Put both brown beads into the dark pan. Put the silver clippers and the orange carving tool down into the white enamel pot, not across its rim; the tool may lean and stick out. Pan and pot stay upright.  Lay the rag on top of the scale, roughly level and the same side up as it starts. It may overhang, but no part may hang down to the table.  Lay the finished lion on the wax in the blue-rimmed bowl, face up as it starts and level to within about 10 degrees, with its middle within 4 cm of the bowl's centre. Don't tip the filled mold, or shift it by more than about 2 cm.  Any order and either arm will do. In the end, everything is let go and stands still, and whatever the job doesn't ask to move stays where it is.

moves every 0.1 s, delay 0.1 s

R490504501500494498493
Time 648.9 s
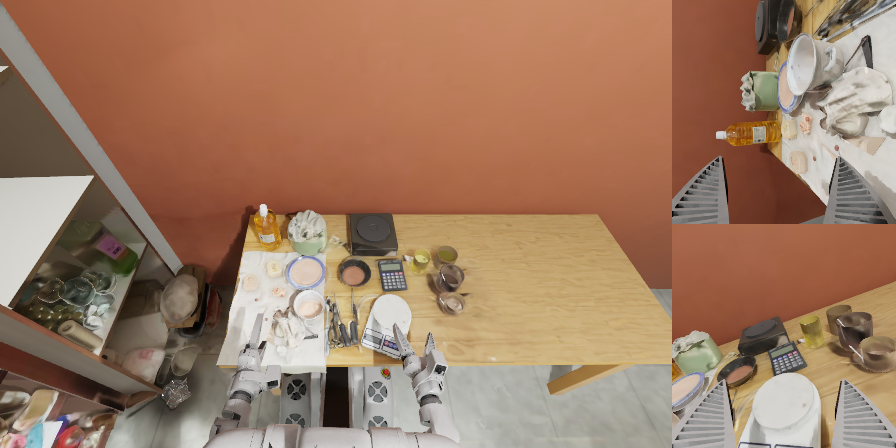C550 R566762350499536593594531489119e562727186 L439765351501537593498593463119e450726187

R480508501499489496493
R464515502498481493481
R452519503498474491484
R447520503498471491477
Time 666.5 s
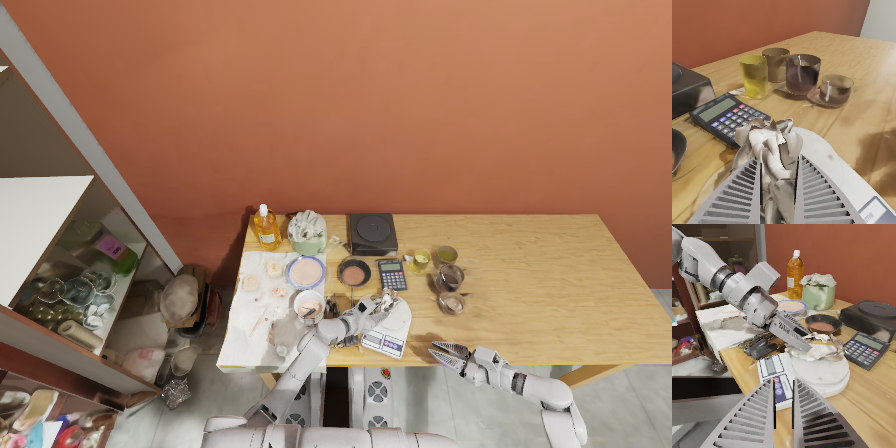C550 R581766335428547551558500582019e611726213 L549789381566555552561501421038e438763283

hold
hold
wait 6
L504500495500501500540
L508500490500502500540
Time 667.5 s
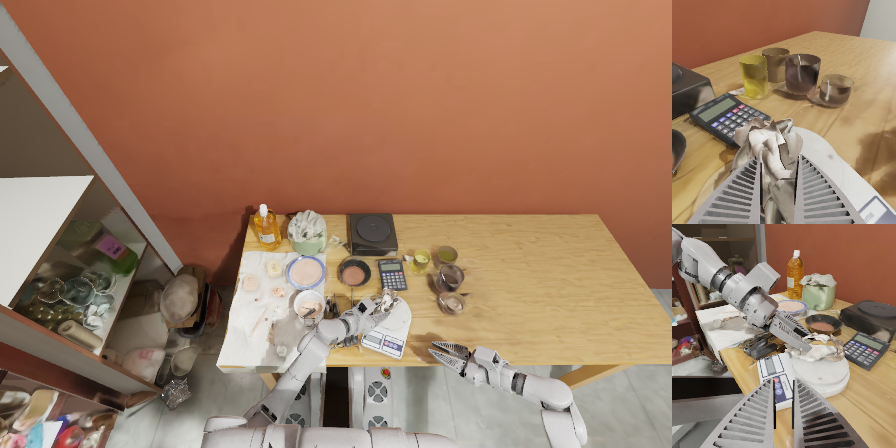C550 R581766335428547551558500582019e611726213 L549789380566555552561501421047e438763283

L510499488500503499535
L510498488501503499517
L511498487500503500507
L511498487500503500500
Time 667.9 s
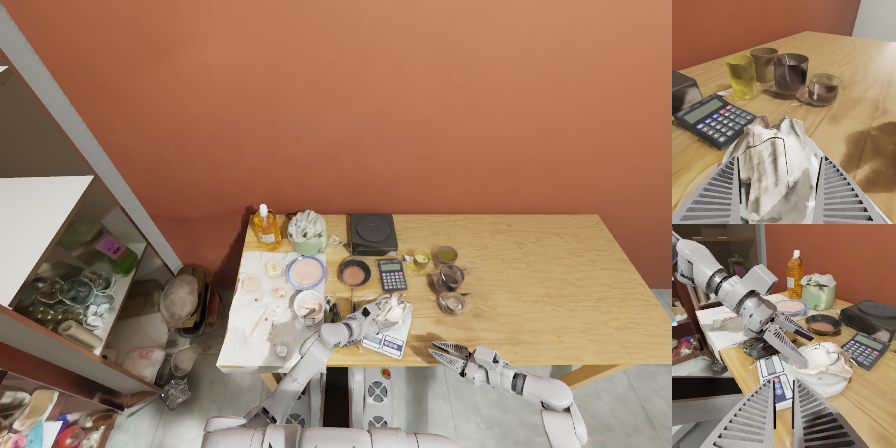C550 R581766335428547551558500582019e611726213 L553790376568555549558501419089e438764282

L503487490501502498500
L497476493502500497500
L482464495503498495500
L470455496504497494500
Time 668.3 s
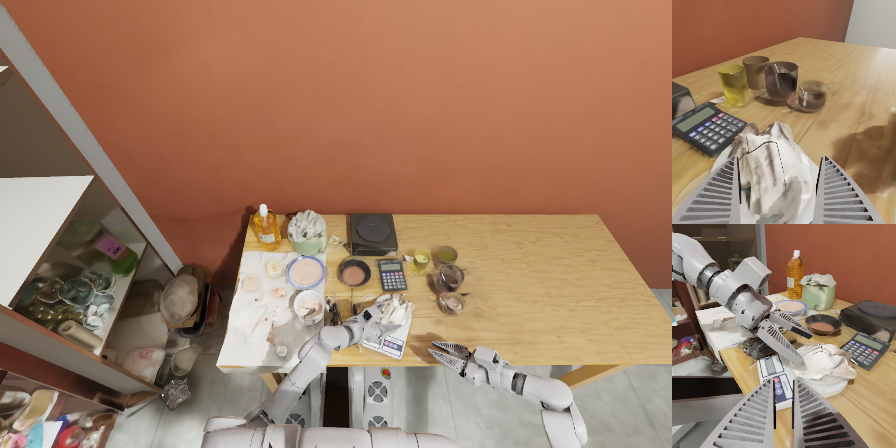C550 R581766335428547551558500582019e611726213 L553783372570551550557501418089e436764280

L455473500502497497495e480502479
L444492506500497499495e474499480
L440505509499497500495
L441509509499498501500
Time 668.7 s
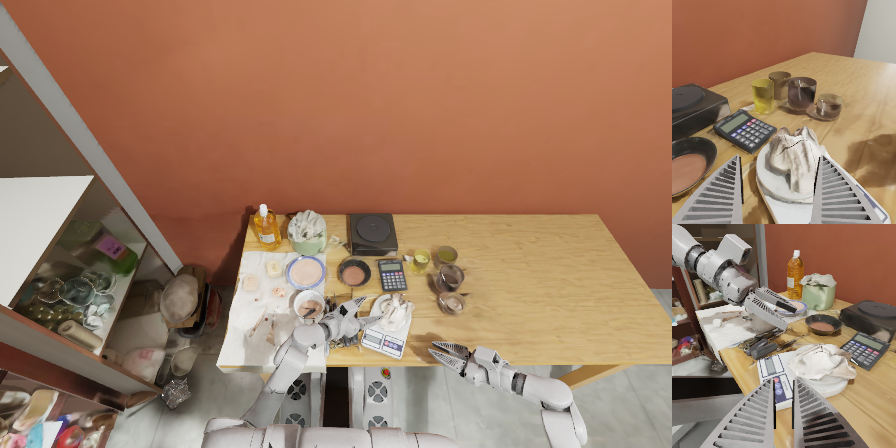C550 R581766335428547551558500582019e611726213 L533774375569547555562501421083e427764273

L441511510499498501500
L442510511500498500500
L441510511499493500495
L440509511498488501495e500501472
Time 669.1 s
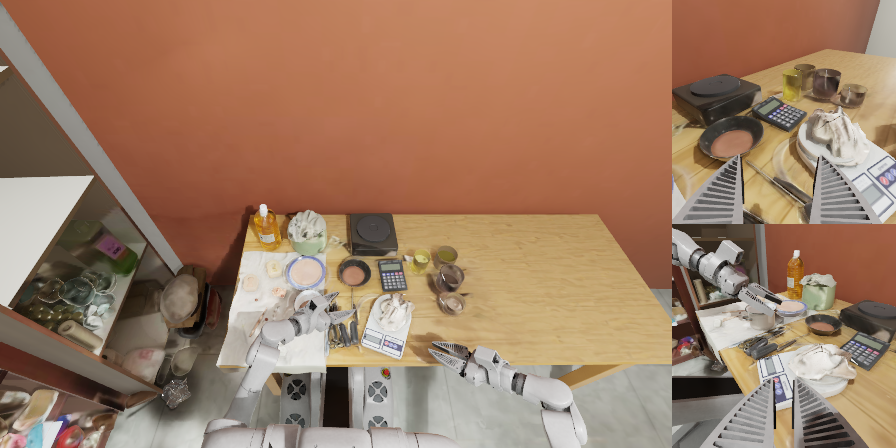C550 R581766335428547551558500582019e611726213 L507777382565548559566502425080e416761264

L442505511499481500495e517508468
L442503512499474499500
L441502511498471499500
L439501511499471499500
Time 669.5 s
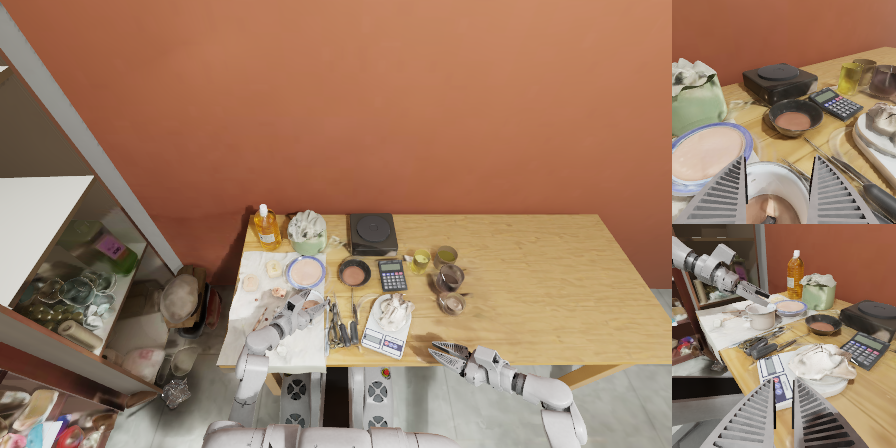C550 R581766335428547551558500582019e611726213 L481779389544549575586503449074e422764253

L440505512499472498495
L441510512499472498495
L448519510498471498500e559504495
Re500500500 L477515505498484498500e537502498
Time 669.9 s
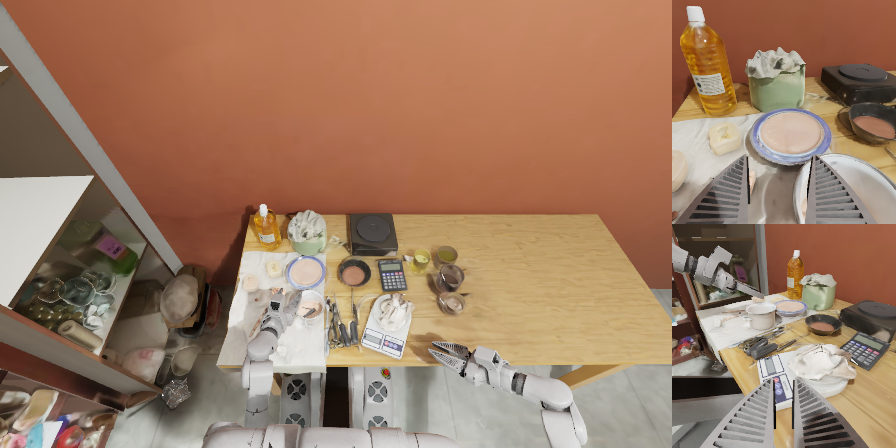C550 R581766335428547551558500582019e611726213 L454782394508550586599503489069e437766247

Re500500500 L500506501499496498500e508500501
Re500500500 Le493500501
Re500500500 Le491500501
Re500500500 Le491500501
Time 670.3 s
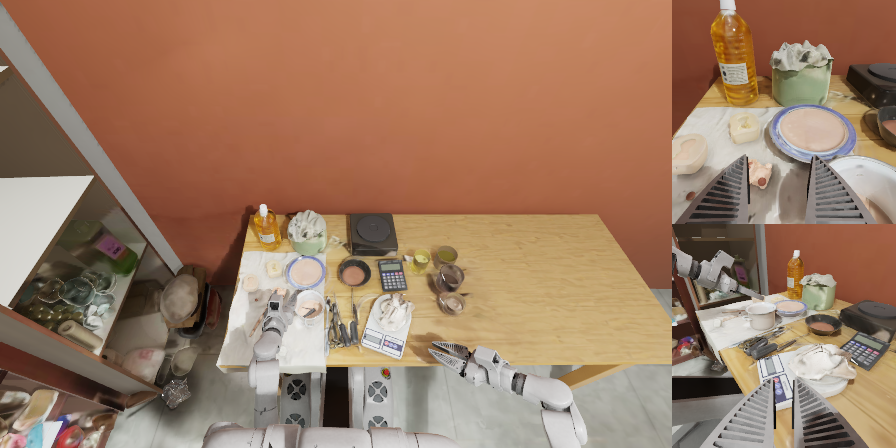C550 R581766335428547551558500582019e611726213 L451785395501551586600502498068e444767247

L480511504498488499500
Re500500500 L480510504499488499500e515501504
Re500500500 L499504502500496498500e499500502
Re500500500 L502500501e489500501
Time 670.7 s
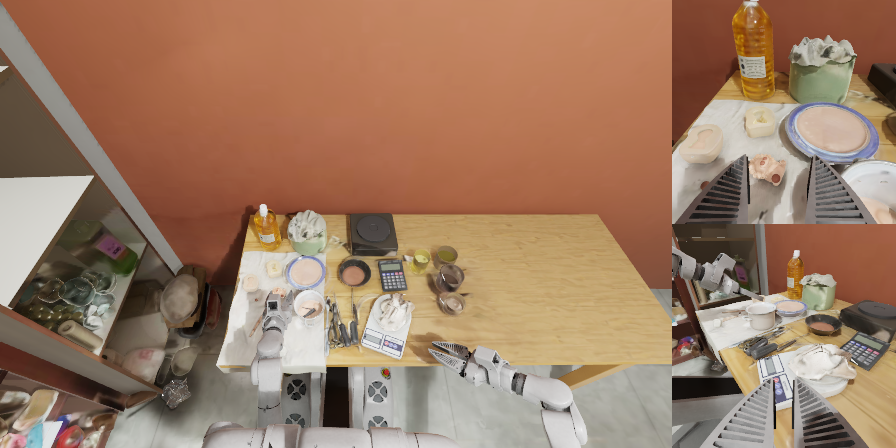C550 R581766335428547551558500582019e611726213 L446788396493552585600501508068e447767248

Re500500500 Le489500501
Re500500500 Le489500501
L490512502498492500500
Re500500500 L490511502498492500500e506500503
